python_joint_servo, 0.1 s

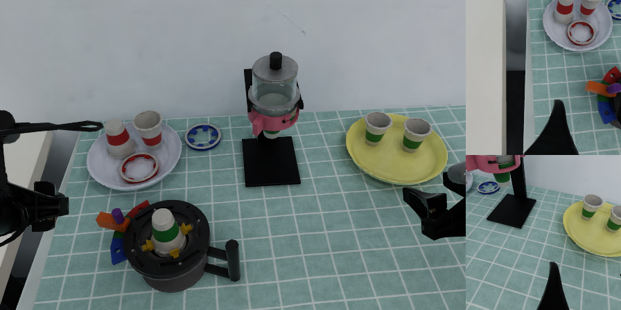R joints 10 83 -26 -17 -23 10, 351 -199 151, 81 34 -47, 38 -92 0, 59. L joints 2 71 -40 -2 29 2, 309 321 190, 63 0 -77, 1 -100 1, 54. Camera 17 49 586, 68 4 -73, 1 -100 -4
right.servo_j([0.183, 1.455, -0.459, -0.296, -0.407, 0.173])
right.gripper.move(0.059)
left.servo_j([0.036, 1.242, -0.703, -0.029, 0.507, 0.028])
left.gripper.move(0.054)

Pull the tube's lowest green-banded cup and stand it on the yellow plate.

finish()
